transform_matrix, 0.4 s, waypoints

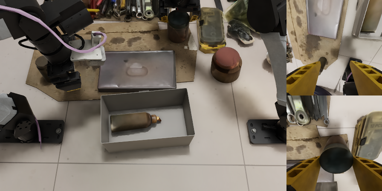R 347 -78 91, 7 -1 -100, 0 -100 1, 68. L 114 207 150, 14 -7 -99, -97 -21 -13, 69. Camera -258 -6 707, 47 5 -88, 2 -100 -5
right matrix: 0.997 -0.004 0.073 0.347 -0.003 -1.000 -0.015 -0.078 0.073 0.014 -0.997 0.091; gripper: 0.068
left matrix: 0.196 -0.970 0.142 0.114 -0.976 -0.207 -0.067 0.207 0.094 -0.125 -0.988 0.150; gripper: 0.069

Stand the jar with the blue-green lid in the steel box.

right matrix: 0.998 -0.004 0.067 0.347 -0.002 -1.000 -0.019 -0.078 0.067 0.018 -0.998 0.091; gripper: 0.026
left matrix: 0.162 -0.984 0.081 0.138 -0.977 -0.171 -0.126 0.256 0.138 -0.058 -0.989 0.154; gripper: 0.070
